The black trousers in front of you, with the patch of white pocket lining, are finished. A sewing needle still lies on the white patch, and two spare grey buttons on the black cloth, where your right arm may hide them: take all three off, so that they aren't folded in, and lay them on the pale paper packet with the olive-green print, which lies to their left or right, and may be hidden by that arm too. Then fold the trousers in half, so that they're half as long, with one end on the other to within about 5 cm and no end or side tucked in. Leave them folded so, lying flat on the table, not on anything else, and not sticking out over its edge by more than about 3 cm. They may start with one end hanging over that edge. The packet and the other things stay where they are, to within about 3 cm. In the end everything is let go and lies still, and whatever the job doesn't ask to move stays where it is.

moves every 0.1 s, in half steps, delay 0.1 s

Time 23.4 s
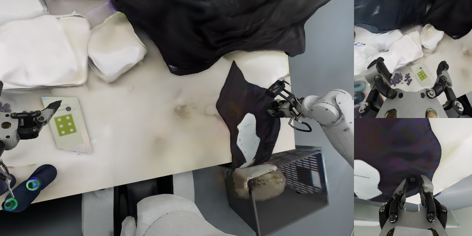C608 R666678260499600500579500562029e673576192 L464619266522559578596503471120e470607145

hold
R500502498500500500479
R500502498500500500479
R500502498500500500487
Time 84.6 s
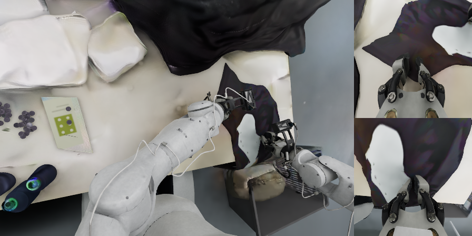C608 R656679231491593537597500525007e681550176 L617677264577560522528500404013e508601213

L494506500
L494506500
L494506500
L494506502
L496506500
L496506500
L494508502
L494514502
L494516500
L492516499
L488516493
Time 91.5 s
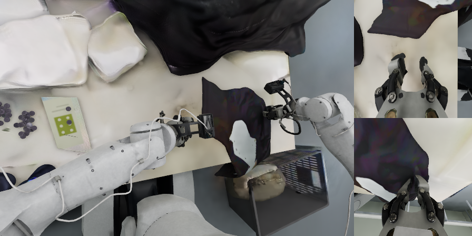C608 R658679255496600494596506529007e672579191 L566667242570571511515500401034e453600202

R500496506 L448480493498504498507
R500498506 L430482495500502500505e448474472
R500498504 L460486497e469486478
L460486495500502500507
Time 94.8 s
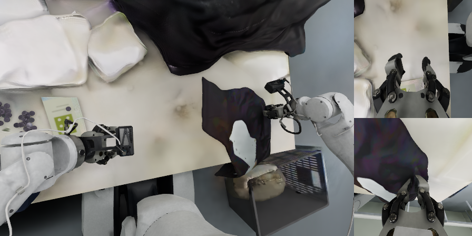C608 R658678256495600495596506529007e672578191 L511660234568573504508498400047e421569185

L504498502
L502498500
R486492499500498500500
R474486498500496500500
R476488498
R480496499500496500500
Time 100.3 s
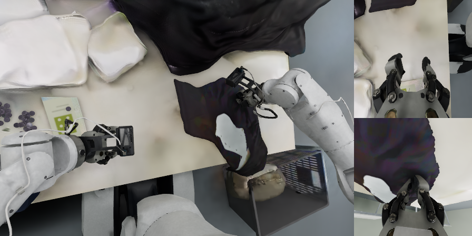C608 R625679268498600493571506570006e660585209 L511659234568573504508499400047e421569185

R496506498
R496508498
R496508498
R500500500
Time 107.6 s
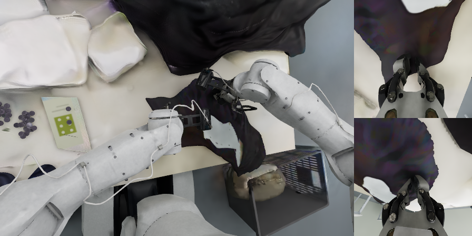C608 R599679272502600494544504590006e648583224 L561679245544590505509501400009e465604206

R479506491498492502500 L491502489e493504485
R483506489498494502500 L493500489e495506486
R483506489 L491500489
R481506489498494502500e491492511 L491502491
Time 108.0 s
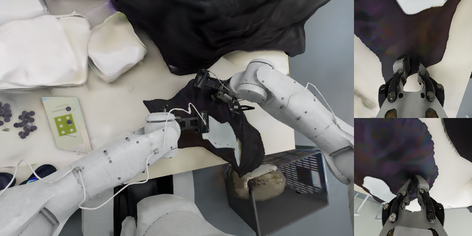C608 R597679272502600494541505591006e646583226 L559679243544590504508500400009e463605204

R483506489498494500500e491490513 L490502493
R489506491 L494500498
R493506491
R495506492
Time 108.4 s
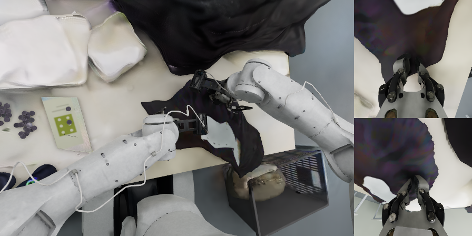C608 R595679272502600494540504592006e645582227 L558679242544590504508500400009e462604203

R495506492
R495506492
R495506492
R495506492
R495506492
R495506492 L500504500
R495506492 L500508500
R495506492 L500508500
R495506492 L500510500
R489506489498496502500 L497510492
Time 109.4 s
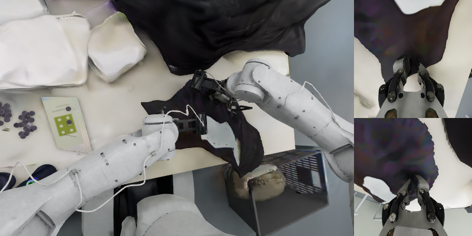C608 R595679272502600494540504592006e645582227 L558680242544590504508500400009e462604203

R483506489498494502500 L495508484
R467506486498488502500 L492508469498502500500
R455508483498484502500 L489508457
R447508478498484502500e473498518 L487510449
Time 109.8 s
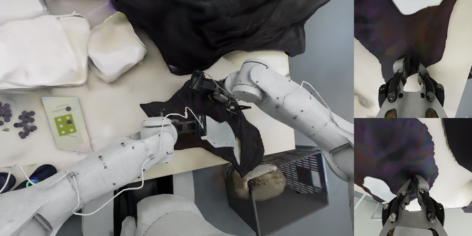C608 R592679272503600495535504594006e643582228 L557679239545589505509501400009e460604201

R445508476496482502500e471498518 L486510445498504502500
R441508476496482504500 L486510445498506502500
R500500500500500500500 L500500500500500500500
R500500500500500500500 L500500500500500500500
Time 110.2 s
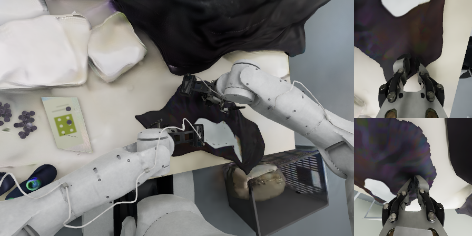C608 R586679270502600495529504596006e640582230 L556679234545589505508501400009e457604199

R522502505 L498498500
L497500492
hold
hold
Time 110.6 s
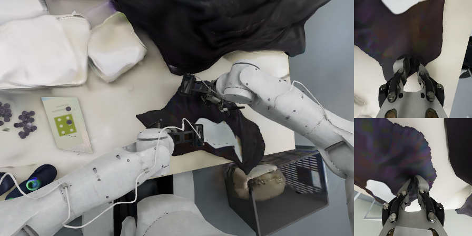C608 R587679271503600495529504596006e640582230 L556680234545589505508501400008e458604199

hold
hold
R502504498 L502502500
R502504498
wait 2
R502510498 L506510500
R502512498 L508512501
R500510498 L502510498
R500504494 L494506496
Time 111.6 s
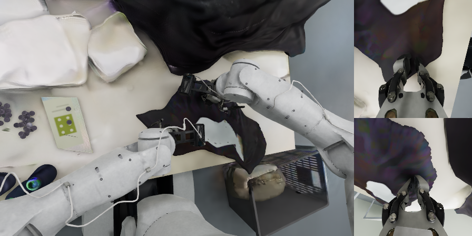C608 R587679272504600495529504596006e639582231 L557680234546589505507502400008e458605199

R492500493 L491502491
R487498491498496500500 L489502487
R475498490498492500500 L485506479
R463500489500490502500 L486508475
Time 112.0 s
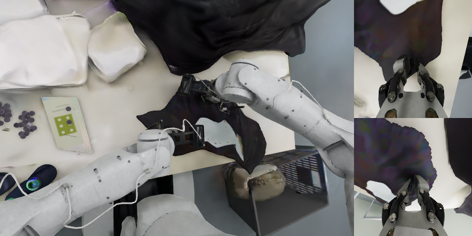C608 R586679271505600495527504596006e638582231 L556680233546589505507502400008e457604198

R455502489500488502500 L484508471
R451502487500488502500 L484510465498502502500
R449502485498486504500 L484510463
R453502483498486502500 L483510461498504502500
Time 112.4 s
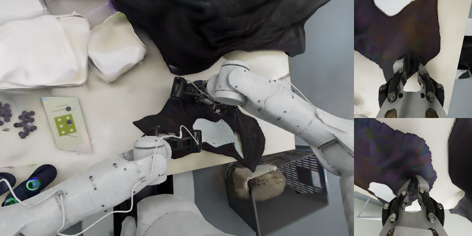C608 R578679269504600495519504598006e634582233 L554680228546589506507503400008e454604195

R457504485500488502500e471494514 L483510461
R457506485500488502500e471494514 L483512461
R457504485500488502500 L483512461
R453502481498488502500 L483512459
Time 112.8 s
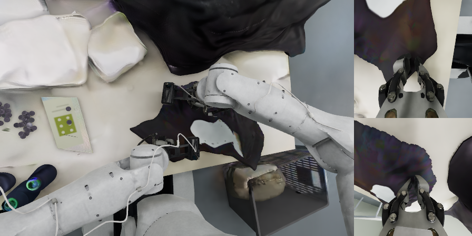C608 R570679268505600496510503599006e628582235 L552680223547588506506503400008e451603193

R453502477498488502500 L483512459496504504500
R459502479498488502500 L482512463496504504500
R471502484498492500500 L484512469
R479504487498494500500 L486512475e493500482
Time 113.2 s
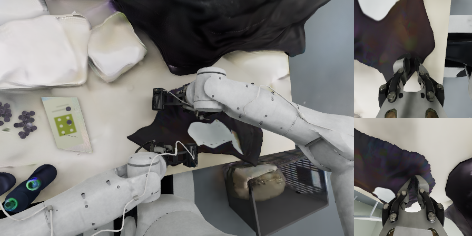C608 R563679265505600496504504600006e624583236 L551680219547588505505503400008e450603191

R481504489500494500500 L486512477
R481504489e485492507 L486512477
R483504487498496502500e485490509 L486512477
R485504489 L487512479
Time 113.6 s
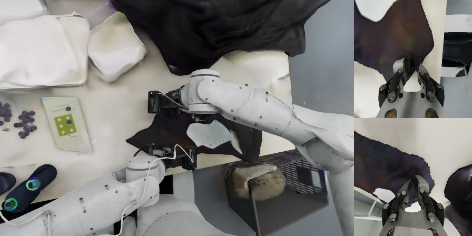C608 R561680264506600496501504600006e621582237 L550680217547588505505503400009e449603189

R483504489498496502500 L487512479
R481502489500494502500 L487512479
R483502487 L489512479
R489502489 L489512481
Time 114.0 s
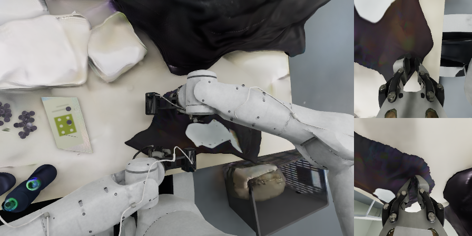C608 R559680263506600497498503600006e620582237 L550680216547588505505503400009e449602188

R491502491 L489510483
R493502491 L489510485
R493502491 L491512485
R500500500500500500500 L500500500500500500500
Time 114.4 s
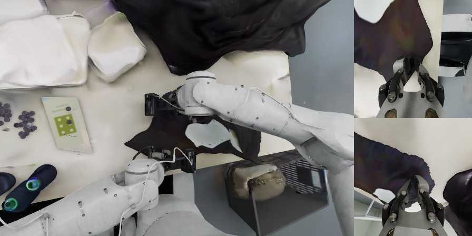C608 R559680263506600497498503600006e621581237 L550680215547588505505503400009e448602188

hold
L498500498
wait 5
R519480489498510500500
R537458480494522500500
R531464490496516500500
R530470494498522502500
R543474481494532502500e550476495
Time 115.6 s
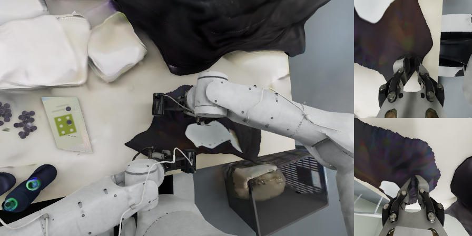C608 R565674259506600492512507599006e628579237 L550680215547588505505503400009e448602188

R560476478492538499508e561472492
R561478480494536498508
R562482476492536499510
R560484474492536499505
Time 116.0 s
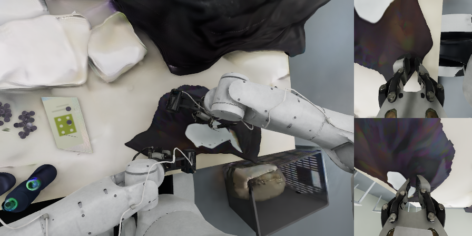C608 R578671253504599485537513592015e640576233 L550680215547588505505503400009e448602188

R560486476494538500507 L505480508500502494500
R558488472492538499505e558478472 L509462517499502488500
R560488474492538499507e556476470 L520454537500506476513
R562488476494536500505 L527458550500508466513
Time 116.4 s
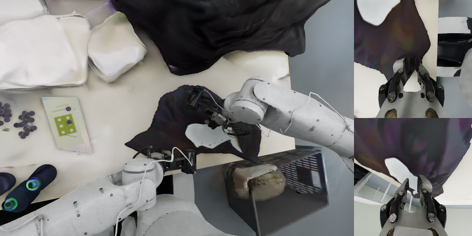C608 R590669247500598478561517578023e651573227 L552675216554584501502500400013e446601189

R562490476494538500507 L526472558500506466523
R560492476492538499505 L524482558500506466516
R560494476492538499507 L526486558500508464523
R560494474492538499505 L526492560500508466516
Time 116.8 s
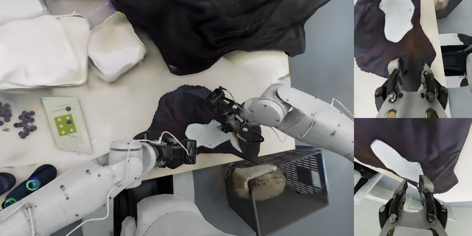C608 R603668241495596473579521558031e662570218 L557671226574567496496499400040e446599193

R560494474492538499507 L526502558498508466510
R560496476494538500505 L526512554498508466500
R560496476494538500508 L514510535501504480500e529512516
R562496474492538497505 L505504516
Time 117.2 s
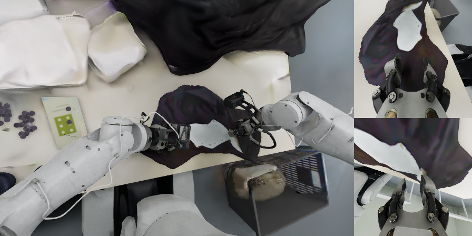C608 R615667235487594470591523534039e670567208 L561673234586551492491499400049e451601197

R562498474492538497507 L506494506
R560500476494538500505 L506492502
R562500476494538498500 L506492502
R564500476492540497500 L506492502
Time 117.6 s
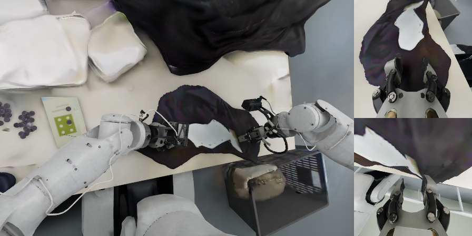C608 R627668229480593468597523507046e675564197 L561673235586550492491500400049e452602198

R564502476492538497500 L504494502
R566504474492538497500 L502496502
R564506472494536498500
R564508474494532498500
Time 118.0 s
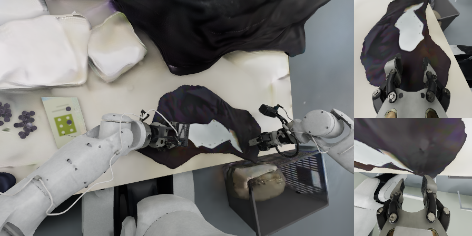C608 R639669223473591469595522480046e678560189 L561672235586550492491500400049e452602198

R545506481496520498500
R535508484500510500500
R529510486
R531512484
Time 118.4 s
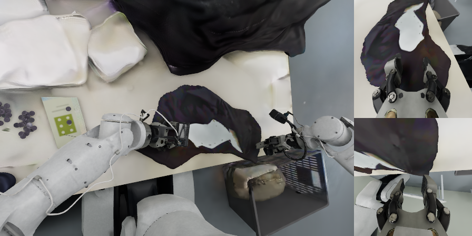C608 R647670219470590470593522471046e680558184 L561672235586550492491500400049e452601198

R523510489 Le497494510
R519506491 Le497494510
R516506495
R514504497
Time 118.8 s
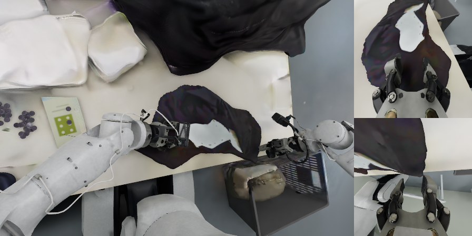C608 R652672216470590470593521471046e680558183 L561672235586550492491500400049e452601199

R512504497
R510504497
R510504497
R510502499
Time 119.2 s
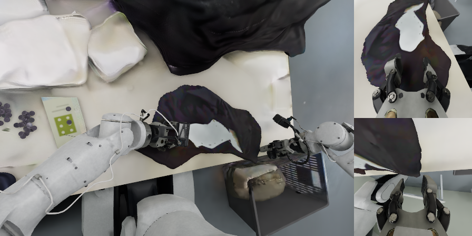C608 R653673215470590470593521471046e680558183 L561672235586550492491500400049e451601199

R508500501
hold
hold
hold
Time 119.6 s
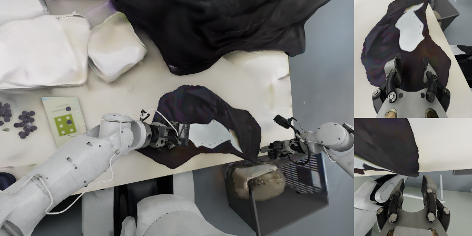C608 R654673215470590470593521471046e680558183 L561672235586550492491500400049e452601199

R500512502 L502504500
R502520504 L502508500
R500522500 L502510498
R498512502 L502508498
R498510502 L502506498
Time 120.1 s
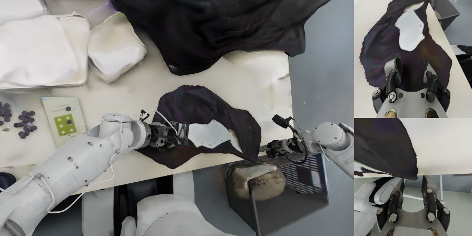C608 R655677215470591470593521471046e679559184 L562674235586550492491500400049e452601199

R498510502 L502506500
R500512502 L500508500
R500512502 L500508498
R498512502 L500508498
